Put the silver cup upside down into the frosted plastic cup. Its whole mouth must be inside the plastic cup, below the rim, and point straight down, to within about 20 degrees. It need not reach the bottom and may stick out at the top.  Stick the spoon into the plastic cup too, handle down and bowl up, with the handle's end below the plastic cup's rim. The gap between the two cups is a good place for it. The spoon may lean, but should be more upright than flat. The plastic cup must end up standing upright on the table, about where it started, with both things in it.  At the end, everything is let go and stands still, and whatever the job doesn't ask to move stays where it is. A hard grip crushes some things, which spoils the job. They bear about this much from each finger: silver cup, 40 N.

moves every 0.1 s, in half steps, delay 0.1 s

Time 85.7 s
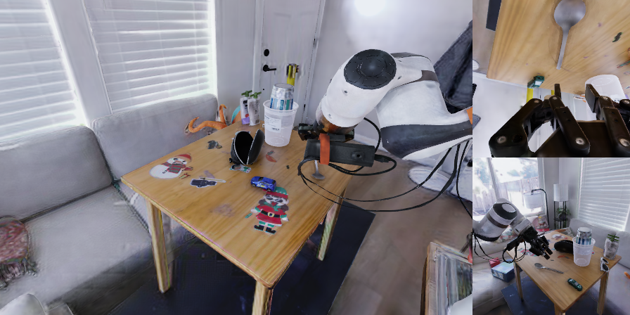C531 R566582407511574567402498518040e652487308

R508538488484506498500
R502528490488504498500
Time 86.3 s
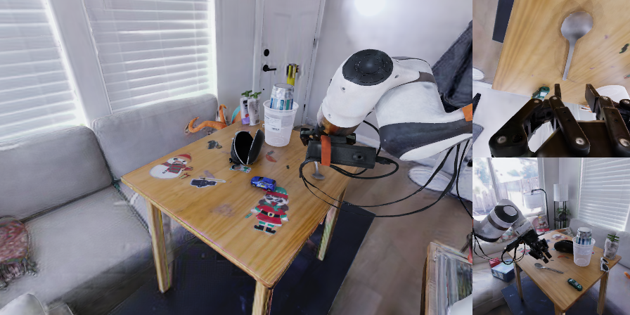C531 R567585406511577563402499520040e652487309

R500514496494502498500
R500508498
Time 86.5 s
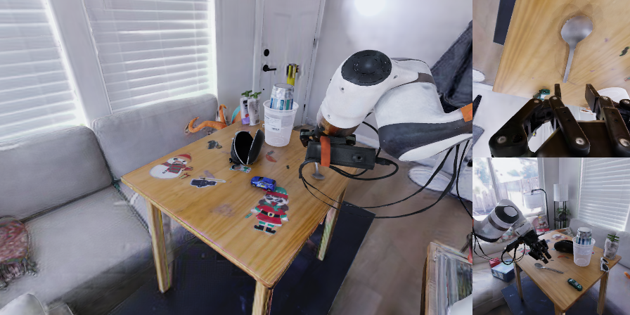C531 R567586406512578562402499520040e651487310

R500502502
hold
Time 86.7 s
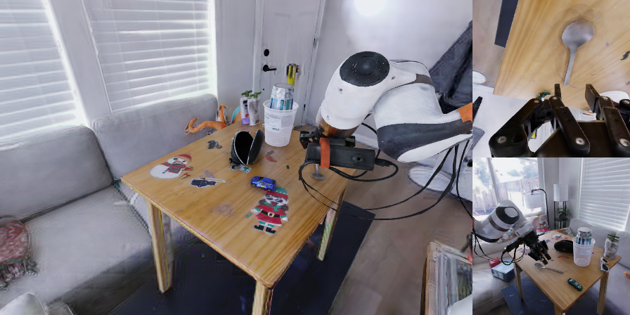C531 R567587406512578561402500520040e651487310

R500496502
hold
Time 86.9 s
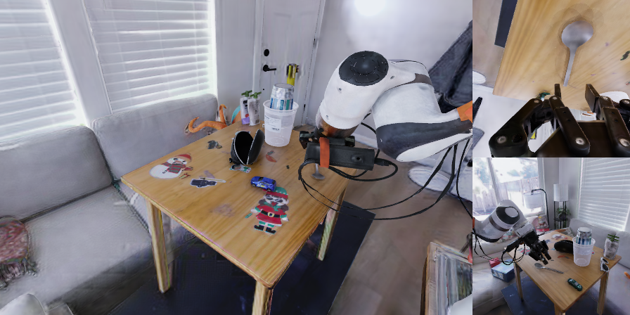C531 R567587406512579561402499520040e651487310

hold
hold
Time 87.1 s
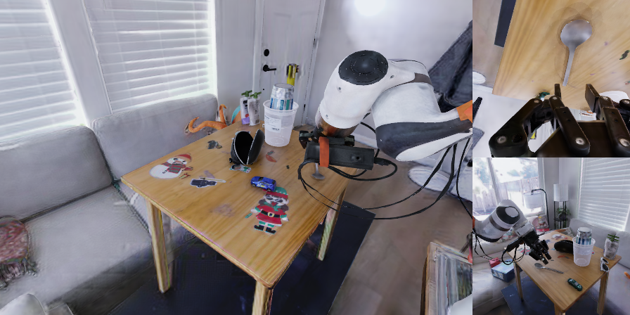C531 R567586406512578561402500520040e651487311

hold
R502518500
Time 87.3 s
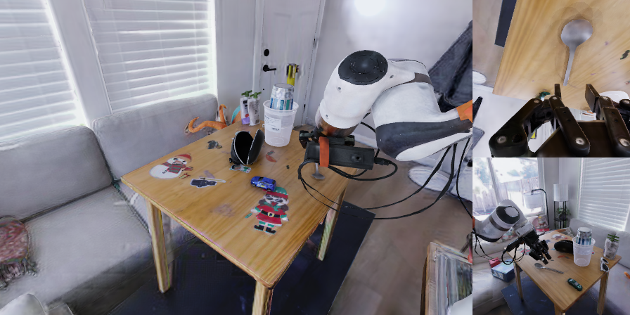C531 R567586406512578561402500520040e651487311

R502532500
R502542500
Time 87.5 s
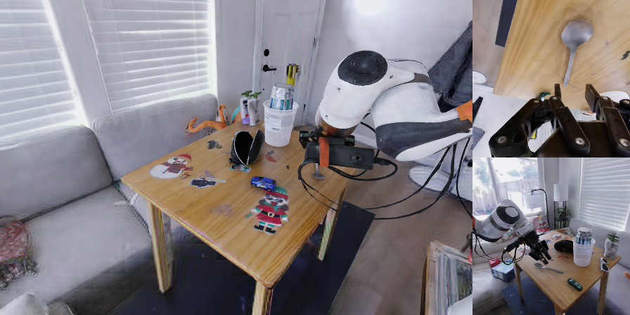C531 R567587406513579560402501520040e650487311

R500546502
R498542504
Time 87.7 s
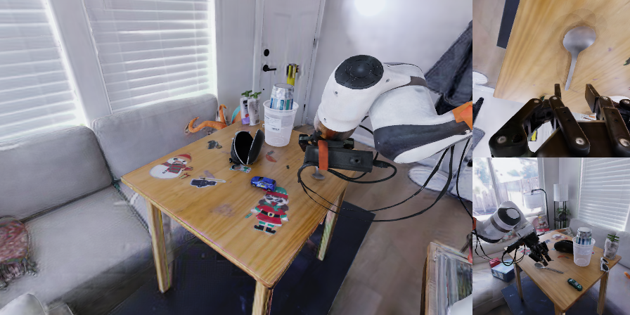C531 R568590406514579559402502521040e649487312

R498536504506498504500
R498530504506498506500
